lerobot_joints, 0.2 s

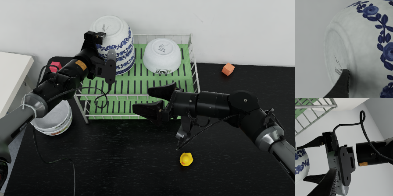R joints 19 83 -61 84 50 108, 296 -17 343, 24 94 -25, -78 34 53, 99. L joints -19 98 -70 0 -4 84, 509 126 297, 89 -28 -37, -34 13 -93, 78. Camera -12 -17 859, 52 0 -85, 1 -100 1
{"right_j1.pos": 19.1, "right_j2.pos": 82.7, "right_j3.pos": -60.5, "right_j4.pos": 83.7, "right_j5.pos": 50.1, "right_j6.pos": 108.4, "right_grip.pos": 99, "left_j1.pos": -19.4, "left_j2.pos": 98.2, "left_j3.pos": -70.3, "left_j4.pos": 0.1, "left_j5.pos": -4.0, "left_j6.pos": 83.9, "left_grip.pos": 78}

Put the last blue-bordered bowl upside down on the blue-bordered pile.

{"right_j1.pos": 19.1, "right_j2.pos": 82.7, "right_j3.pos": -60.5, "right_j4.pos": 83.6, "right_j5.pos": 50.1, "right_j6.pos": 108.4, "right_grip.pos": 100, "left_j1.pos": -19.5, "left_j2.pos": 99.1, "left_j3.pos": -69.3, "left_j4.pos": -0.3, "left_j5.pos": -5.9, "left_j6.pos": 84.6, "left_grip.pos": 50}
